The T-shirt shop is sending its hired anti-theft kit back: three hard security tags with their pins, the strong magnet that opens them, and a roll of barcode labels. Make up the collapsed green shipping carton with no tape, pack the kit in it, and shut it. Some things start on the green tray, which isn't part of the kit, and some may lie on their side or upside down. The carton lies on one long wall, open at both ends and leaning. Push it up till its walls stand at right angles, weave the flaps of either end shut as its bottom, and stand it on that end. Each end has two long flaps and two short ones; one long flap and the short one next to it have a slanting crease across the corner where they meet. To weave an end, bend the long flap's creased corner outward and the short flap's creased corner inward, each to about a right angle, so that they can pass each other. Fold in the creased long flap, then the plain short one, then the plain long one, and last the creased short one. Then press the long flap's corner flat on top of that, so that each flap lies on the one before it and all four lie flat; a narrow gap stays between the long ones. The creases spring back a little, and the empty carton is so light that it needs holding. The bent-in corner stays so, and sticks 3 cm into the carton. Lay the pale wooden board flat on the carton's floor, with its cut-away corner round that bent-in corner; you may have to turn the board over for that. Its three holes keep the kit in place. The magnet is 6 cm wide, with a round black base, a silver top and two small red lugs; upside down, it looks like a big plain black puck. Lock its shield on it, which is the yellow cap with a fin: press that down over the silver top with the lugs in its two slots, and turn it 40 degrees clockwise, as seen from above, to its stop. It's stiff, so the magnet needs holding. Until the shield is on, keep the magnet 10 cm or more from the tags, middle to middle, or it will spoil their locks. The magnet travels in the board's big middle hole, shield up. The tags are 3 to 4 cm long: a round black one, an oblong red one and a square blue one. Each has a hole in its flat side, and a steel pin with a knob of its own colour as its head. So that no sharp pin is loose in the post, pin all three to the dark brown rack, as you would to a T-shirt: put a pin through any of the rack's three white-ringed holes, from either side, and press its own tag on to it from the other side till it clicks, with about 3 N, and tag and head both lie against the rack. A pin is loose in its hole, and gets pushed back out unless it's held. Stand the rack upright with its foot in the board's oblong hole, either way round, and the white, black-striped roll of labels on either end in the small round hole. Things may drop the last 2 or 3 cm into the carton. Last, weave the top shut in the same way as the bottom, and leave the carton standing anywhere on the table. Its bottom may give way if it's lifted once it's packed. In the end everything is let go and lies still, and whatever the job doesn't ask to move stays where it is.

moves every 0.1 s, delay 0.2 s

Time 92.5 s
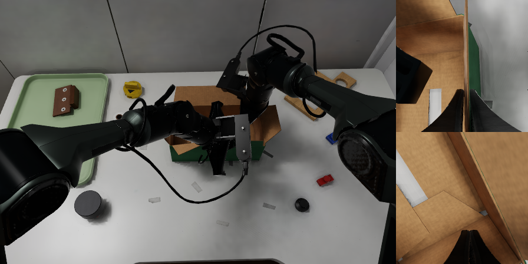C558 R533656359499598517544485589000 L523651333559578521499527404002

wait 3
R502490503 L499500499500500500534
R503480506 L499499499500500500534
R513468510 L500496501501500500523
R522462512 L503487507503499498500
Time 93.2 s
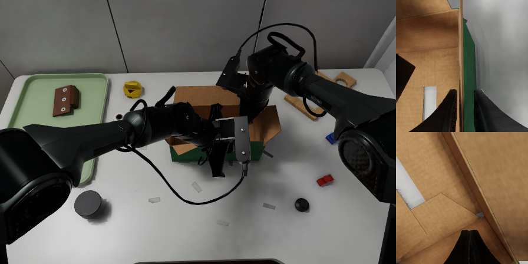C558 R532653361498598520544483588000 L522654330557580518498523403031

R540469514502518501514 L497478506504499498500
R552479515506535504510 L490469505505500497500
R561499517510549507517 L483463502505500498500
R568514519512554507510 L481456503505500497500
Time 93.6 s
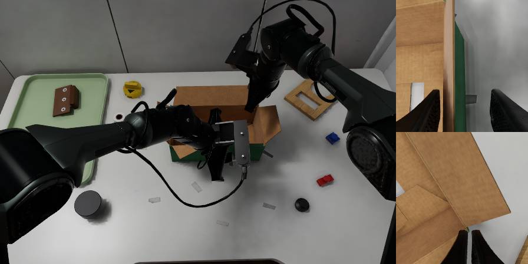C558 R540642366498597523557482580011 L521655328556581516498520402034

R571526520513555507517 L471445504505492495500
R571531521513555507512 L460438502504485494500
R571531521513555507516 L447446498502478494500
R570534520513555507511 L438456497501474494500
